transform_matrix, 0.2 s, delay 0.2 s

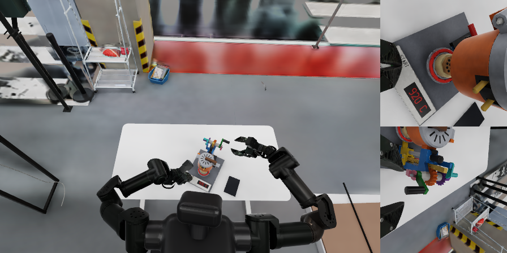R 520 -230 288, 53 60 -60, 85 -43 31, 53. L 395 22 68, 32 -47 -82, -83 -56 0, 0. Camera -109 45 1399, 56 -1 -83, 2 -100 2
right matrix: 0.077 0.847 0.526 0.520 0.675 -0.433 0.598 -0.230 0.734 0.309 -0.605 0.288; gripper: 0.053
left matrix: 0.463 -0.828 0.316 0.395 -0.680 -0.561 -0.472 0.022 0.568 0.004 -0.823 0.068; gripper: 0.000

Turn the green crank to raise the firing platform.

right matrix: 0.072 0.844 0.532 0.526 0.682 -0.430 0.591 -0.231 0.727 0.321 -0.607 0.294; gripper: 0.052
left matrix: 0.464 -0.828 0.316 0.395 -0.680 -0.561 -0.472 0.022 0.568 0.004 -0.823 0.068
